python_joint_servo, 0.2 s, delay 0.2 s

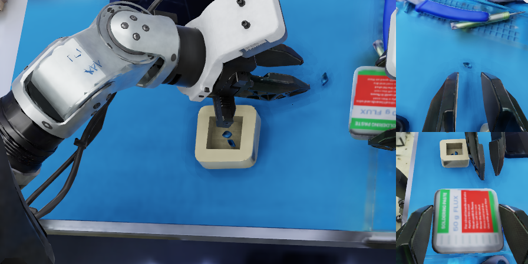R joints -36 -54 15 14 23 0 84, 266 -138 79, 2 82 -58, 100 -2 0, 60. L joints -59 22 -40 4 -18 57 -38, 309 -52 31, 19 -68 -71, -96 -29 2, 21. Camera 7 -202 708, 32 31 -90, 14 -95 -27
right.servo_j([-0.632, -0.942, 0.262, 0.242, 0.400, 0.001, 1.461])
right.gripper.move(0.060)
left.servo_j([-1.027, 0.391, -0.690, 0.065, -0.309, 0.991, -0.661])
left.gripper.move(0.021)

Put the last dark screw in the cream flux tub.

right.gripper.move(0.020)
left.servo_j([-1.025, 0.315, -0.733, 0.251, -0.266, 0.841, -0.647])
left.gripper.move(0.022)
